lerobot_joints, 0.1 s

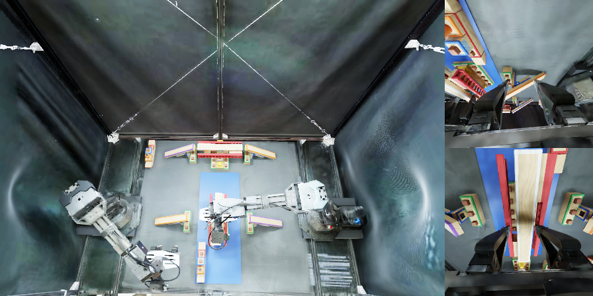R joints 3 25 -10 0 75 -86, -23 0 111, 0 -1 -100, 0 100 -1, 50. L joints -45 4 23 21 77 37, -148 204 119, 40 -10 -91, 1 100 -10, 52. Camera -248 -11 1233, 45 0 -89, 1 -100 1
{"right_j1.pos": 2.6, "right_j2.pos": 24.5, "right_j3.pos": -10.3, "right_j4.pos": 0.4, "right_j5.pos": 75.3, "right_j6.pos": -86.2, "right_grip.pos": 74, "left_j1.pos": -45.3, "left_j2.pos": 4.1, "left_j3.pos": 23.0, "left_j4.pos": 20.7, "left_j5.pos": 77.3, "left_j6.pos": 36.5, "left_grip.pos": 78}

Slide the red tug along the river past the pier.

{"right_j1.pos": 2.6, "right_j2.pos": 24.2, "right_j3.pos": -10.6, "right_j4.pos": 0.4, "right_j5.pos": 75.0, "right_j6.pos": -86.1, "right_grip.pos": 74, "left_j1.pos": -44.6, "left_j2.pos": 4.8, "left_j3.pos": 21.6, "left_j4.pos": 20.1, "left_j5.pos": 77.5, "left_j6.pos": 37.5, "left_grip.pos": 53}
